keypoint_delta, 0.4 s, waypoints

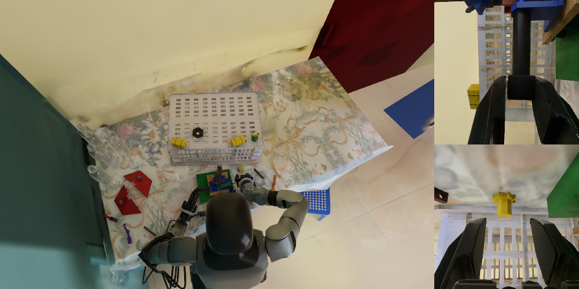R 118 1113 375, -9 73 68, -99 -3 -11, 37. L -83 1080 293, 38 -7 92, -2 100 9, 20. Camera 1163, 0 90 43, 100 0 0

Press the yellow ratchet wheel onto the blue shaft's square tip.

R500499503504495504495496502 L501500499502482498502521502
